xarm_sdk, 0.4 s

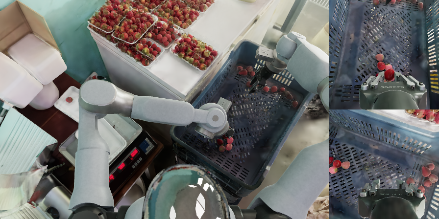R 576 -340 246, 4 21 -98, 96 -27 -2, 44. L 367 -215 234, 18 -37 -91, -55 -81 22, 26. Camera -30 22 1277, 44 2 -90, 0 -100 -2
right.set_servo_cartesian([576.2, -340.1, 245.5, -178.8, -12.3, 73.9])
right.set_gripper_position(366)
left.set_servo_cartesian([367.4, -214.7, 234.0, 166.7, -20.2, -29.3])
left.set_gripper_position(220)

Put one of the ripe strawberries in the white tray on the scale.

right.set_servo_cartesian([547.3, -321.9, 238.1, -178.3, -9.9, 63.6])
right.set_gripper_position(370)
left.set_servo_cartesian([370.3, -179.4, 259.1, 165.4, -21.3, -31.1])
left.set_gripper_position(205)
